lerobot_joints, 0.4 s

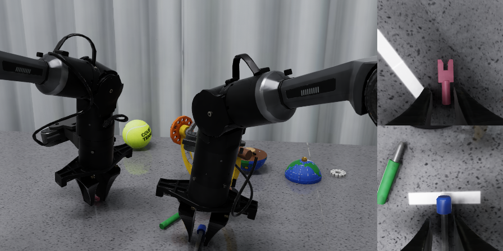R joints 48 101 -76 -4 53 54, 288 -22 16, 21 17 -96, -4 -98 -18, 19. L joints -25 110 -86 16 65 -85, 391 177 14, 21 15 -97, 80 -60 7, 20. Camera -311 -83 391, 94 12 -32, 13 -99 0
{"right_j1.pos": 48.2, "right_j2.pos": 100.7, "right_j3.pos": -76.2, "right_j4.pos": -3.9, "right_j5.pos": 52.8, "right_j6.pos": 54.4, "right_grip.pos": 19, "left_j1.pos": -25.5, "left_j2.pos": 109.9, "left_j3.pos": -86.5, "left_j4.pos": 15.8, "left_j5.pos": 65.1, "left_j6.pos": -85.0, "left_grip.pos": 20}

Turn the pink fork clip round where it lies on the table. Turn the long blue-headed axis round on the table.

{"right_j1.pos": 48.2, "right_j2.pos": 100.8, "right_j3.pos": -76.1, "right_j4.pos": -4.0, "right_j5.pos": 52.6, "right_j6.pos": 54.4, "right_grip.pos": 19, "left_j1.pos": -25.3, "left_j2.pos": 109.7, "left_j3.pos": -85.9, "left_j4.pos": 16.0, "left_j5.pos": 63.8, "left_j6.pos": -85.8, "left_grip.pos": 17}
